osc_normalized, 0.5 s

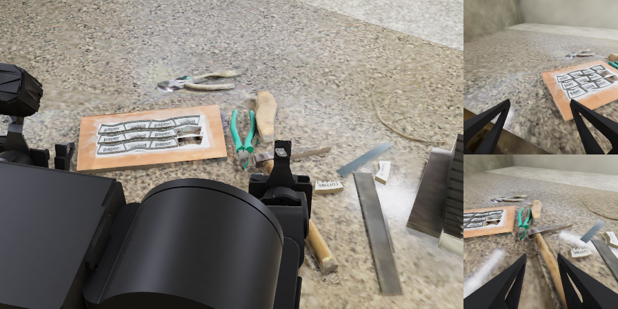R 436 -225 66, 89 13 -44, 14 -99 0, 52. L 442 213 68, 93 -2 -36, -2 -100 2, 99. Camera -195 -264 803, 67 13 -73, 19 -98 0

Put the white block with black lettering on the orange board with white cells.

[0.064, -0.112, 0.018, -0.055, 0.227, 0.512, 0.01, 0.000, 0.000, 0.000, 0.000, 0.000, 0.000, -0.98]
